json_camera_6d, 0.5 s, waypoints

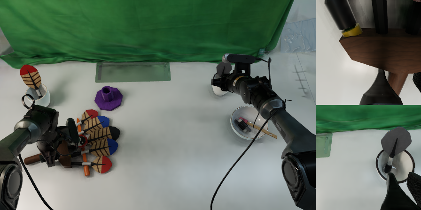R 233 -81 873, -6 -19 98, 100 5 7, 23. L -350 158 839, -27 57 77, 35 81 -48, 45. Camera 824, 2 -51 -86
{"right": {"position": [0.233, -0.081, 0.873], "rotation": [0.062, -0.981, -0.183, 0.996, 0.049, 0.073], "gripper": 0.023}, "left": {"position": [-0.350, 0.158, 0.839], "rotation": [0.900, -0.141, 0.413, 0.347, 0.806, -0.479], "gripper": 0.045}}

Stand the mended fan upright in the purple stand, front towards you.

{"right": {"position": [0.233, -0.081, 0.873], "rotation": [0.063, -0.981, -0.181, 0.996, 0.051, 0.073], "gripper": 0.023}, "left": {"position": [-0.349, 0.157, 0.837], "rotation": [0.899, -0.142, 0.413, 0.347, 0.807, -0.477], "gripper": 0.000}}
